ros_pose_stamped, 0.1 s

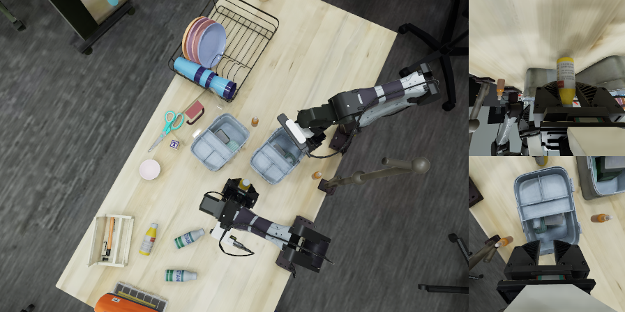R 161 -71 125, 21 39 -90, 88 -48 0, 32. L 263 144 73, 4 -60 -80, 100 -1 6, 39. Camera 239 257 1244, 9 -16 -98, -90 -45 -1
right_pose: {position: {x: 0.1606, y: -0.0712, z: 0.1249}, orientation: {x: -0.837, y: -0.497, z: -0.197, w: 0.116}}
right_gripper: {position: 0.0323}
left_pose: {position: {x: 0.2635, y: 0.1439, z: 0.0730}, orientation: {x: 0.681, y: 0.660, z: -0.207, w: 0.241}}
left_gripper: {position: 0.0388}

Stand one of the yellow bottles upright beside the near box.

right_pose: {position: {x: 0.1607, y: -0.0714, z: 0.1248}, orientation: {x: -0.837, y: -0.497, z: -0.197, w: 0.115}}
right_gripper: {position: 0.0324}
left_pose: {position: {x: 0.2496, y: 0.1332, z: 0.0814}, orientation: {x: 0.663, y: 0.667, z: -0.241, w: 0.240}}
left_gripper: {position: 0.0000}
